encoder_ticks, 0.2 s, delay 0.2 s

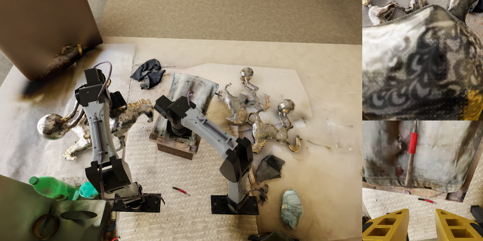R joints 48 109 108 -88 6 53, 253 37 306, 10 -4 -99, -8 -100 4, 26. L joints 19 90 99 -74 -2 -15, 334 339 388, 40 18 -90, 55 -83 8, 86. Camera -119 41 1095, 49 -1 -87, 2 -100 2
2593,3288,3281,1051,2119,2645,26,2259,3070,3178,1206,2024,1872,86

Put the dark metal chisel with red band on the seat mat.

2561,3384,3424,1009,2137,2786,26,2261,3069,3182,1206,2024,1873,45
